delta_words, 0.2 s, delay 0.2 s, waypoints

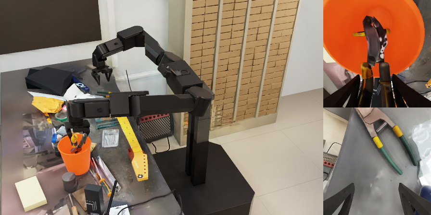R -366 1208 2056, 11 98 -19, -72 -5 -70, 70. L -373 1079 1304, -2 97 -24, 92 11 37, 51. Base. Camera 1267, 0 56 83, 100 0 0

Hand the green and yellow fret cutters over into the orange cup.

R right 1 near 1 tipaway 0 open 1 L left 6 down 17 away 2 tipright 2 close 41 B500500500
